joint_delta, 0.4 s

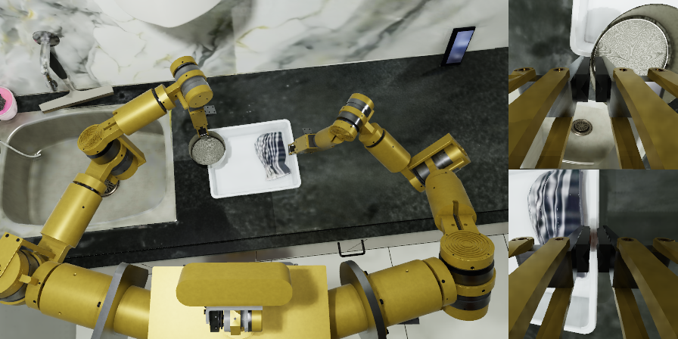R joints -45 66 55 -99 43 103 51, 445 -159 54, 22 23 -95, 13 -97 -21, 7. L joints 6 96 -20 -44 -71 102 10, 486 136 121, -1 1 -100, -95 -30 1, 5. Camera -34 -29 1328, 31 0 -95, -1 -100 -1

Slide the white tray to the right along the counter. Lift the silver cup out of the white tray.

R481327560540652434261493 L500500500500500500500495
